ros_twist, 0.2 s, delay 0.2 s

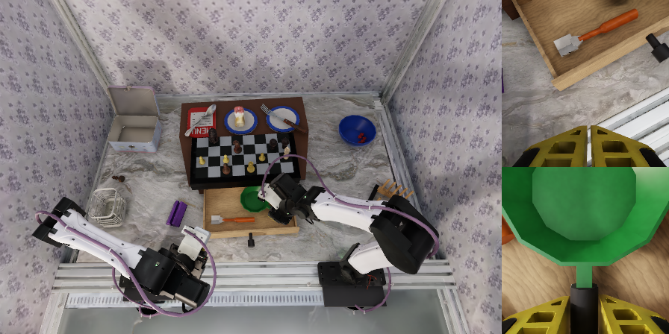R 200 -80 41, 25 34 -90, 84 -54 3, 16. L 45 145 136, 57 -29 -77, -45 -89 1, 0. Camera -171 -6 974, 50 1 -86, -1 -100 -1

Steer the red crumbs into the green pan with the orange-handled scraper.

right_twist: {linear: {x: 0.000, y: 0.002, z: 0.005}, angular: {x: -0.01, y: -0.01, z: 0.00}}
right_gripper: {position: 0.000}
left_twist: {linear: {x: 0.000, y: 0.000, z: 0.000}, angular: {x: 0.00, y: 0.00, z: 0.00}}
left_gripper: {position: 0.000}
